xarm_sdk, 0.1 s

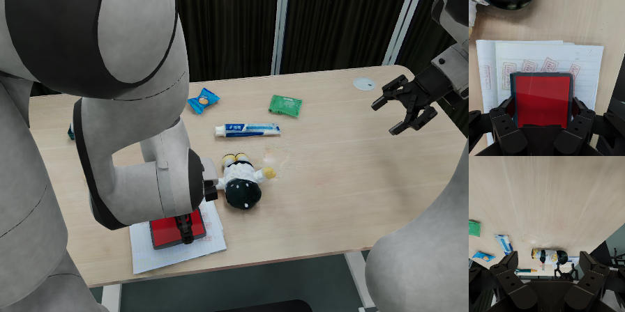R 479 -367 162, -9 70 -71, -99 -14 -1, 85. L 296 134 22, -2 -2 -100, -98 -22 2, 74. Camera -138 40 740, 67 -4 -74, -7 -100 -1
right.set_servo_cartesian([478.5, -367.3, 161.6, -179.6, 44.8, -81.8])
right.set_gripper_position(848)
left.set_servo_cartesian([296.1, 134.0, 22.2, 178.6, -0.7, -77.3])
left.set_gripper_position(743)

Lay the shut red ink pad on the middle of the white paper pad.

right.set_servo_cartesian([478.5, -367.3, 161.5, -179.7, 44.8, -81.8])
right.set_gripper_position(850)
left.set_servo_cartesian([294.3, 139.7, 16.2, 180.0, -0.3, -77.9])
left.set_gripper_position(341)
